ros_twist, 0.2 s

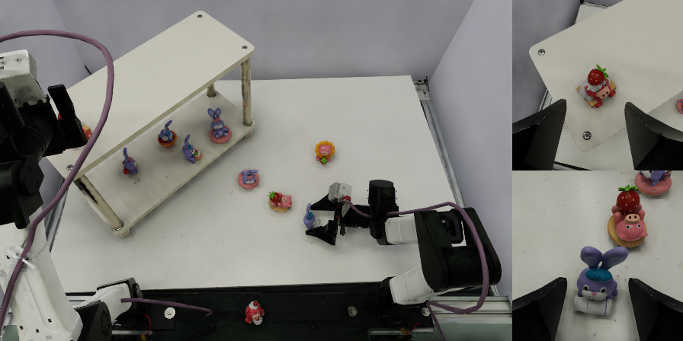R 229 -140 36, 21 94 -26, 97 -22 -1, 66. L 239 358 434, 88 20 -43, 22 -97 0, 64. Camera -165 9 952, 51 0 -86, -1 -100 0

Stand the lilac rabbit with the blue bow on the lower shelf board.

right_twist: {linear: {x: -0.002, y: -0.002, z: 0.000}, angular: {x: 0.01, y: -0.01, z: 0.00}}
right_gripper: {position: 0.025}
left_twist: {linear: {x: 0.000, y: 0.000, z: 0.000}, angular: {x: 0.00, y: 0.00, z: 0.00}}
left_gripper: {position: 0.064}
